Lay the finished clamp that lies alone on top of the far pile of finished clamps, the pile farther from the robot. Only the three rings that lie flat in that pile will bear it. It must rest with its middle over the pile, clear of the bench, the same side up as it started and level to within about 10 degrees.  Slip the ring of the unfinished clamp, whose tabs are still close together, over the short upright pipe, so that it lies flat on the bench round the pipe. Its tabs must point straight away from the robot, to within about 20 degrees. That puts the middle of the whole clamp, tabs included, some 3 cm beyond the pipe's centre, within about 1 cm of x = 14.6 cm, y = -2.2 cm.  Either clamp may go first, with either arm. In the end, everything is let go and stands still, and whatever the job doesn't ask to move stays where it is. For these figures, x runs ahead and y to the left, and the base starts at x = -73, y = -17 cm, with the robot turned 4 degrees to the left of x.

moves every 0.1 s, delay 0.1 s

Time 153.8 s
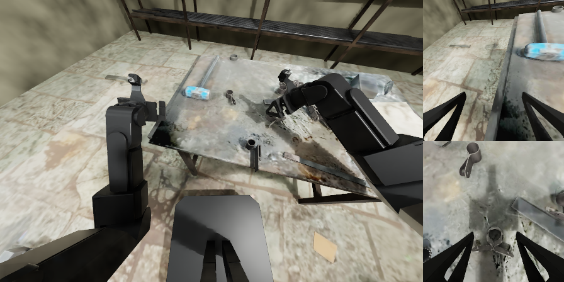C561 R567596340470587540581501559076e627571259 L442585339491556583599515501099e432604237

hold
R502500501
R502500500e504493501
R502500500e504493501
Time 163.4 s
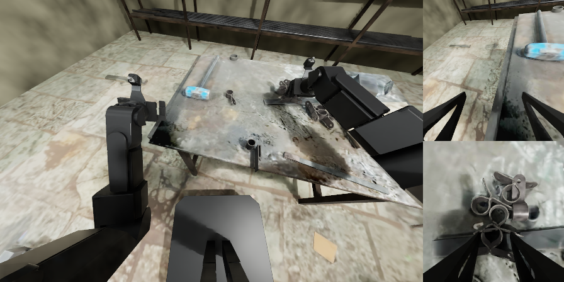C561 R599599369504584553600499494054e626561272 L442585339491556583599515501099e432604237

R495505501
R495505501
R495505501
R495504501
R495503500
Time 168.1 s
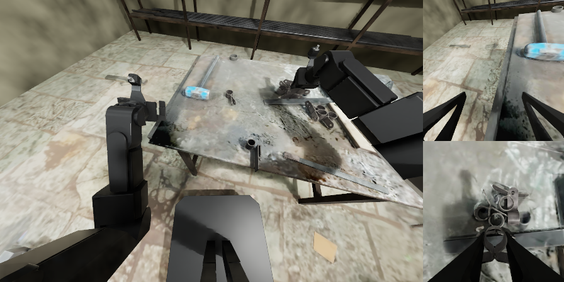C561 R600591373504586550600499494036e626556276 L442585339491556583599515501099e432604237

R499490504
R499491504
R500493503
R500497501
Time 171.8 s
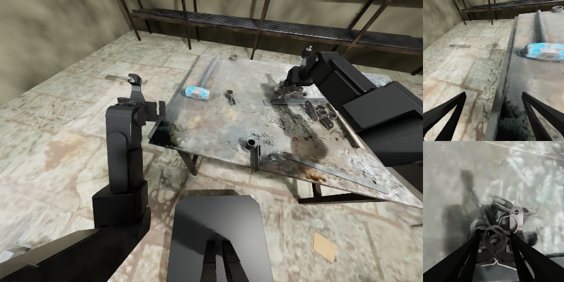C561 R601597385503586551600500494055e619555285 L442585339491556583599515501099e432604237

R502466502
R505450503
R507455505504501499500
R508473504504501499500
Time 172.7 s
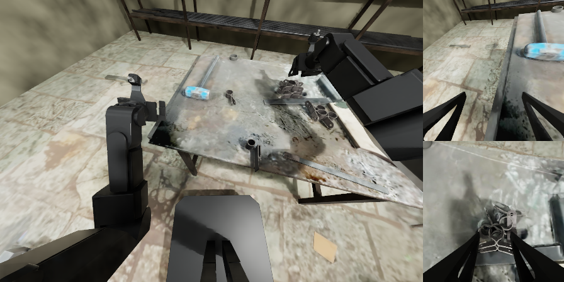C561 R601584385503585552600500494055e620551285 L442585339491556583599515501099e432604237

R504497500
R501497500
R500498501
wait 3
R496500501e499499501
R484498504501498501500e496496505
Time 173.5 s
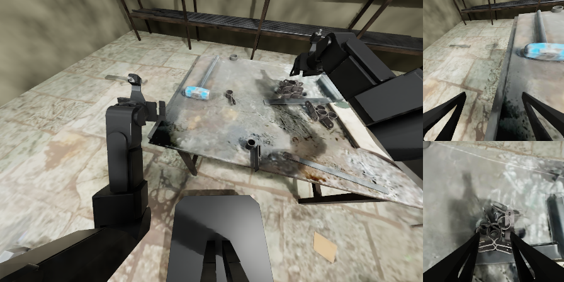C561 R601584385503585552600501494055e620550286 L442585339491556583599515501099e432604237

R464495509502494503500e492492511
R443490513503490505500e487487518
R425487514504488506500e481484524
R410490511504486506500e476481528
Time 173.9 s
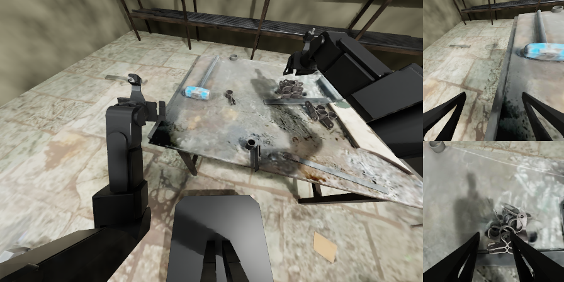C561 R587582388494584554600507501055e618546290 L442585339491556583599515501099e432604237

R403493505502485505500e472478530
R406495498500486503500e470474530
R410497493500487502500e468470529
R417502486499488500500e467468527
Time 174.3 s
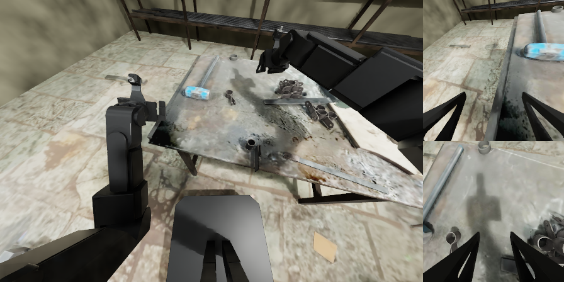C561 R554582388479582553598515516055e608537300 L442585339491556583599515501099e432604237

R428507480497489497500e466467524
R440510477496491495500e466467521
R453512477496493494500e467467518
R465513478497495492500e468468515
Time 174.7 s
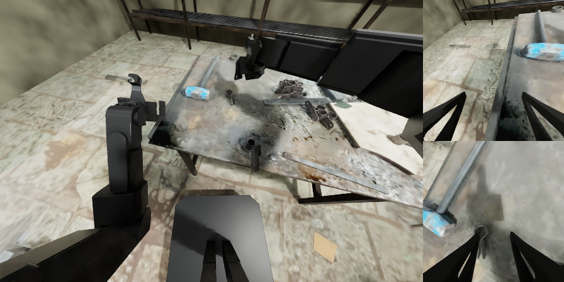C561 R532588379478587545597512523055e596523308 L442585339491556583599515501099e432604237

R477513479497497491500e470471512
R485511481497497491500e474474509
R491508485498498492500e478478507
R494505489499498493500e482483505
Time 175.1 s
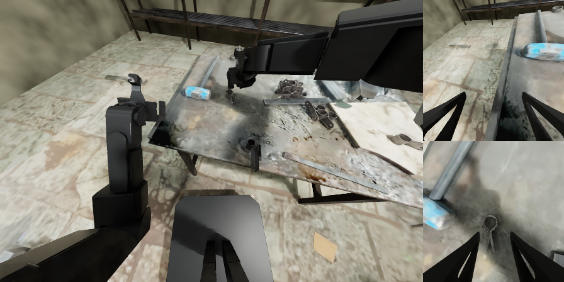C561 R530593372488590541598503522055e589515311 L442585339491556583599515501099e432604237

R493502493500498496500e487489503
R491499496e491494502
R491498498
R491497499
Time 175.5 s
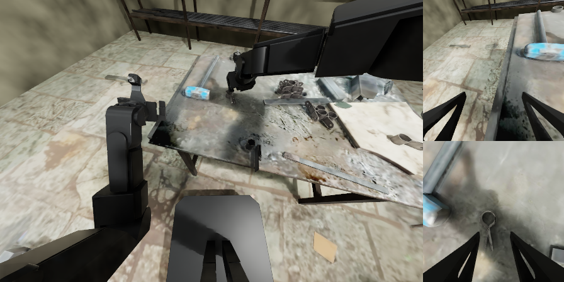C561 R530594371490591541598501522055e586512312 L442585339491556583599515501099e432604237

R491497499
R492497499
R496499499
hold
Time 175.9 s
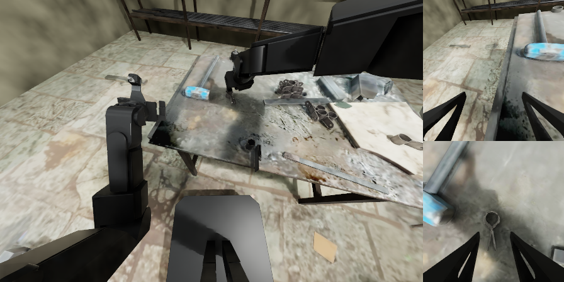C561 R528593371489590541597501524055e585512312 L442585339491556583599515501099e432604237

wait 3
R499509498500500500495
R499515496500500500495
R499520494
R500524492
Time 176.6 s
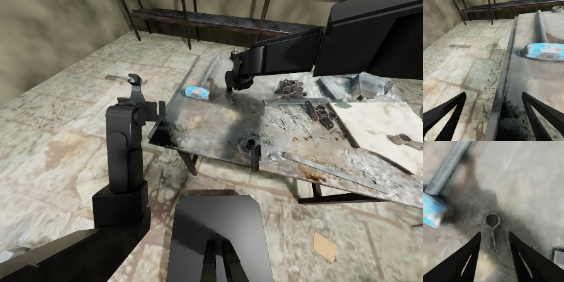C561 R527595371489590543597501524050e585513312 L442585339491556583599515501099e432604237

R501522493
R501517495
R501514496
R500515496
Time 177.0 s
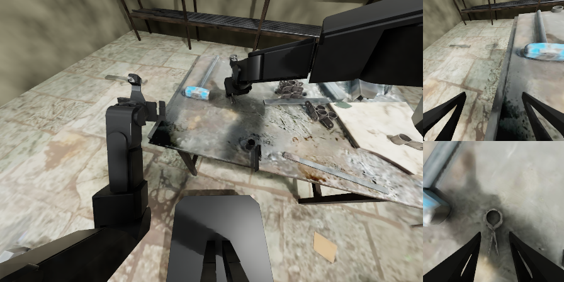C561 R527599369489590542597501524050e584516312 L442585339491556583599515501099e432604237

R501517496
R501516495
R501512497
R501509498e501511500
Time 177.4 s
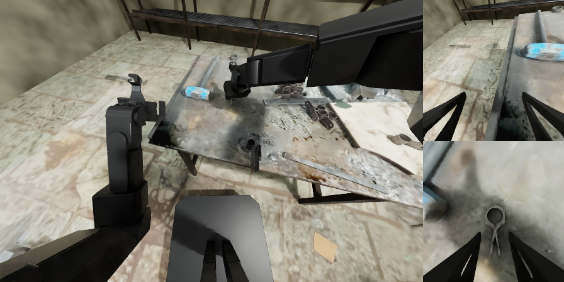C561 R527602368489590542597501524050e584518312 L442585339491556583599515501099e432604237

R501507499e501510500
R501508498
R502505500
R502504500
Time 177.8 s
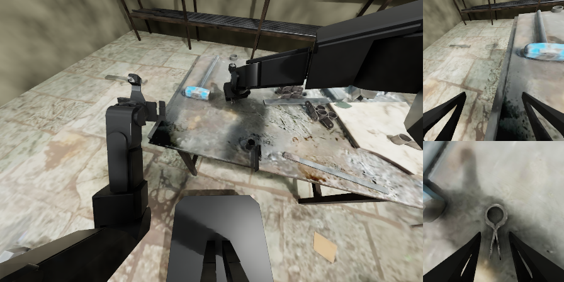C561 R527603368489590541597501525050e584519312 L442585339491556583599515501099e432604237

R503504500
R502503501
R503501501
R503500501
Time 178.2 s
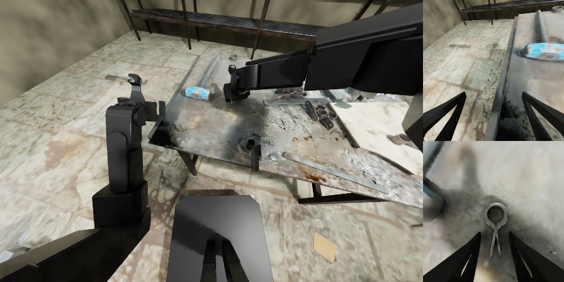C561 R527604368489590541597501524050e584520312 L442585339491556583599515501099e432604237

hold
hold
R501500500500501500460
R501500500500501500460
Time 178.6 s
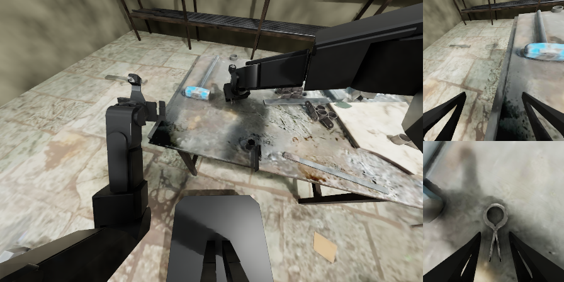C561 R527604368489590541597501524026e584520312 L442585339491556583599515501099e432604237

R500501500500500500464
R500501499500500500484
R501501499500500499487
R501501499500500500487
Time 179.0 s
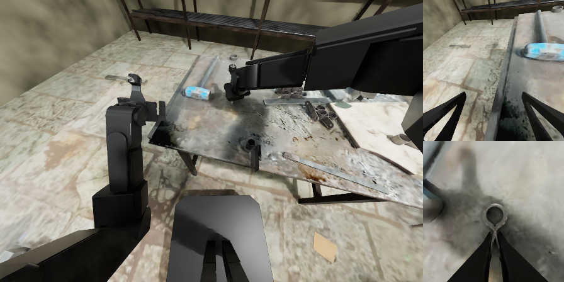C561 R527604368489590541597501524014e585520312 L442585339491556583599515501099e432604237

R500500500500500500487
R502498498500498500490
R503495496500495500490
R508487493500490499490
R511482488500485499490
R513475488501483499490
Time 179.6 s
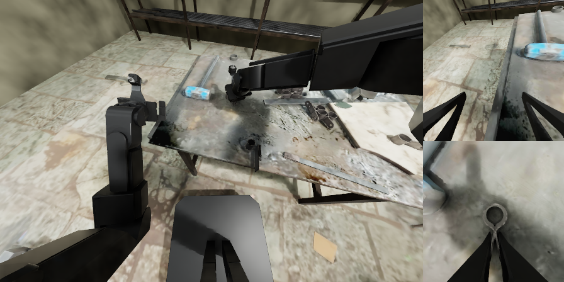C561 R528603364484591538593502537014e589517311 L442585339491556583599515501099e432604237

R512470489502482500490
R510472487502482500490
R510476484502482499490
R508481485502482498490
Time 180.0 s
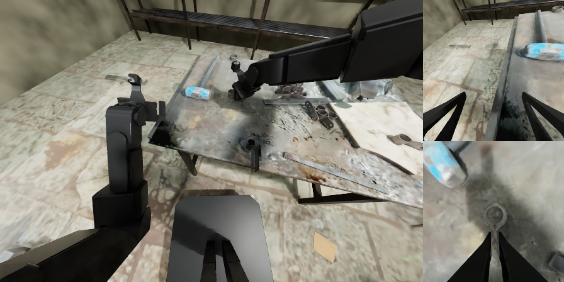C561 R532594357473591532578501563014e599509306 L442585339491556583599515501099e432604237

R507484487501482497490e519492490
R506485489502482497490e517496490
R504486489501484499490
R504490486501483498490
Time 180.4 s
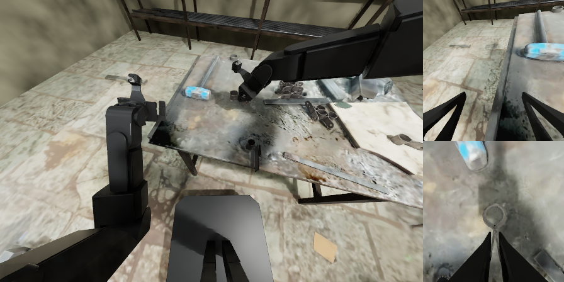C561 R534592351469592524558498582014e604507303 L442585339491556583599515501099e432604237

R503488487502482497490
R506487489502483497490e512494492
R506487489502483497490e513497492
R503487488502484499490
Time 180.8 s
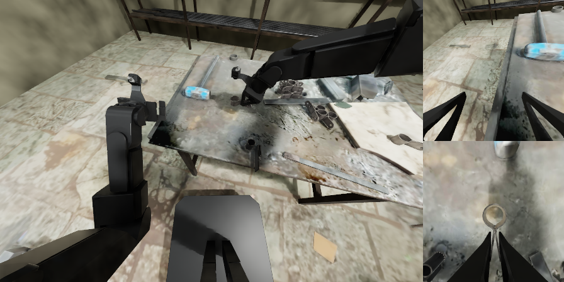C561 R536589346468593518537495593014e607505302 L442585339491556583599515501099e432604237

R502491486501483498490
R503491485501482498490
R505487489502482497490e507494495
R506487489502483497490e507495494
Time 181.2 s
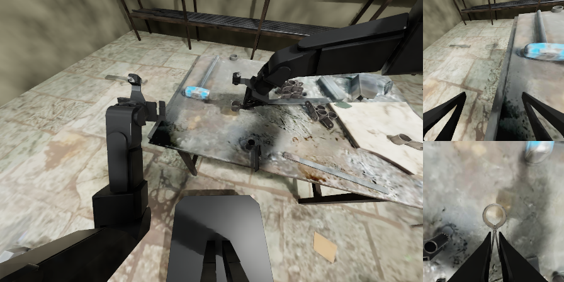C561 R537588337469595507506494600014e609504300 L442585339491556583599515501099e432604237

R503487490502484499490
R503489488502483498490
R503488490502483498490
R503486489502482498490
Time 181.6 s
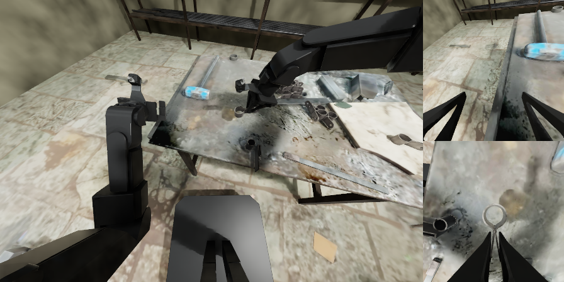C561 R539587331470596500484495599014e610503299 L442585339491556583599515501099e432604237

R503487489503482497490
R501487488502482497490
R499487487502481498490e499494499
R497487488502481498490e499496500
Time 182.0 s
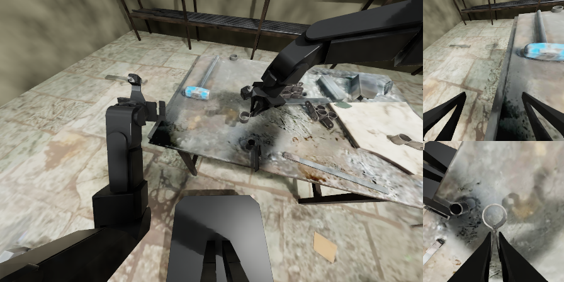C561 R542585325477597493456495590014e610501299 L442585339491556583599515501099e432604237

R495487486502481499490
R496490485502481498490
R496490483501480498490
R495490483501480498490
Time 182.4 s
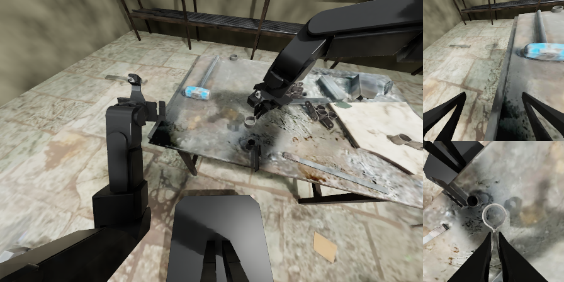C561 R544583320482598490436497577014e611501299 L442585339491556583599515501099e432604237

R494490483501480499490
R494490483501479498490
R494491482500480498490
R494495483501479498490
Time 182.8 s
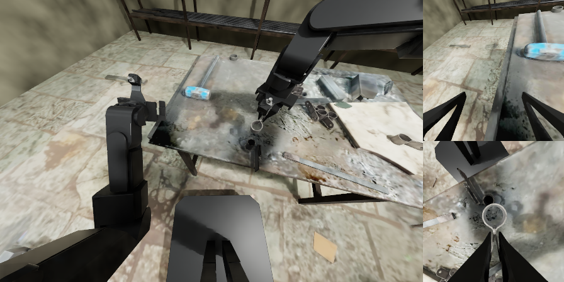C561 R546580314490599487419499558014e610501299 L442585339491556583599515501099e432604237

R494497483500479499490e492498505
R492502487499487500490e491494504
R494504491501493499490
R496503496501497500490
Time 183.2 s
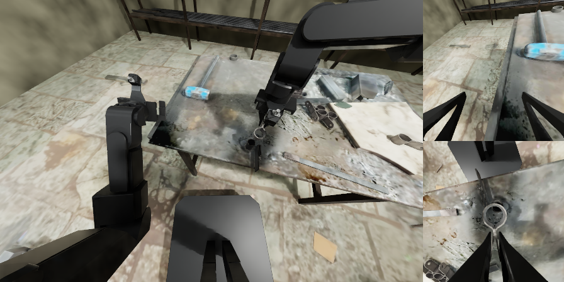C561 R545582310493599485410500543014e609502300 L442585339491556583599515501099e432604237

R498504497e492490502
R498506497e491487503
R502504497501496497490
R497501500502496499490
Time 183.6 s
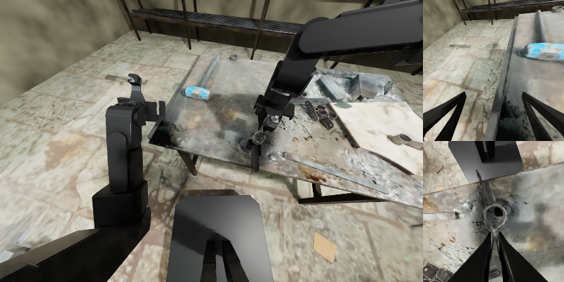C561 R546586309494599485409501542014e608501301 L442585339491556583599515501099e432604237

R495500499
R496499499e491489503
R496498499e491488502
R499496499501497498490
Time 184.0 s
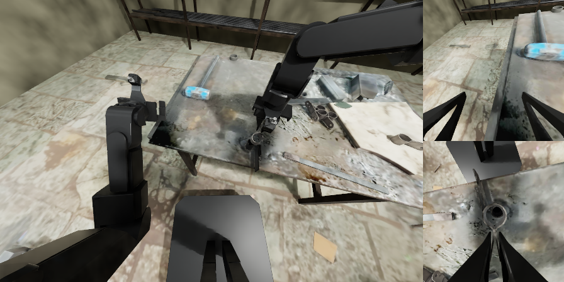C561 R545587308493598484409501542014e607500301 L442585339491556583599515501099e432604237

R497494501
R496494501
R496495502
R498497501
